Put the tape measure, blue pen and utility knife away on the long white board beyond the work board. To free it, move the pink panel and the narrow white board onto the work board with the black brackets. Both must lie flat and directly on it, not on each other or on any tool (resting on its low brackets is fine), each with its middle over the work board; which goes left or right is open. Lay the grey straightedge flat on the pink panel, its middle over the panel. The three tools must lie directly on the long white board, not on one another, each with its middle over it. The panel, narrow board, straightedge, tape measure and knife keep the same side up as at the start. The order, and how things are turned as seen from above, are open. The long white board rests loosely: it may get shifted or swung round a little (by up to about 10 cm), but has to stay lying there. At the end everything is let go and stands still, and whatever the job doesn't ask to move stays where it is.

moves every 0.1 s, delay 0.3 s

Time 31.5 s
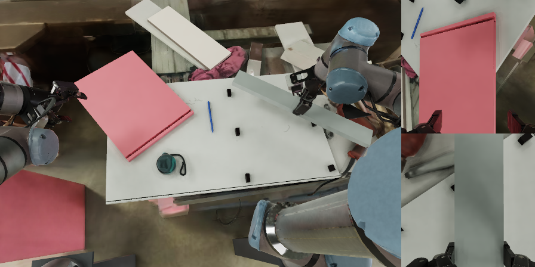C564 R598666357500600500453500411063 L418661345543582538439558445087

hold
R499500500
R496500503500502500490
R491499506500503500490
R485499511500506500490
R479497516500508500490
R472497520500510500490
R465496524500512500490
R457496528500514500490
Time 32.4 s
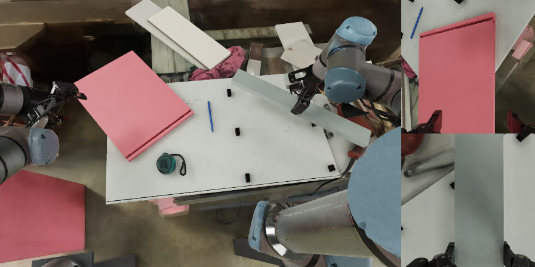C564 R595666359500600500451500413063 L418661345543582538439558445087

R450496530500516500490
R442497532500517500490
R435497532500519500490
R427498532500520500490
R420498531501521500490
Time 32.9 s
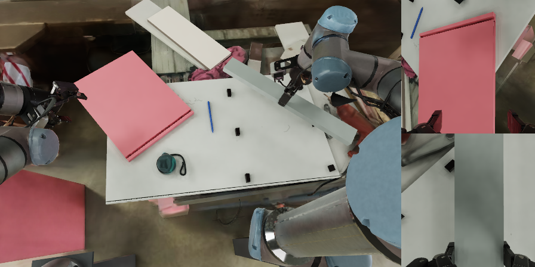C564 R585665366500600500440500420063 L418661345543582538439558445087

R413499529501523500490
R407500525501523500490
R401502521500524500490
R396503517500525500490
R392504512500525501490
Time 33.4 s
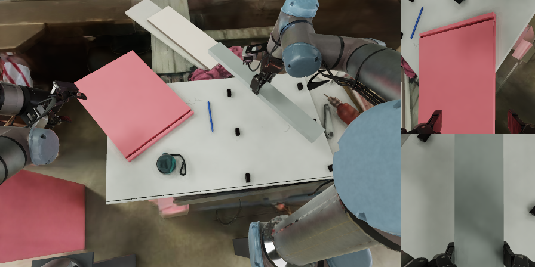C564 R563665376500600500425500434063 L418661345543582538439558445087

R389505506500525501490
R386507500500525501490
R385508493500525500490
R386509487500525500490
R387510482500524500490
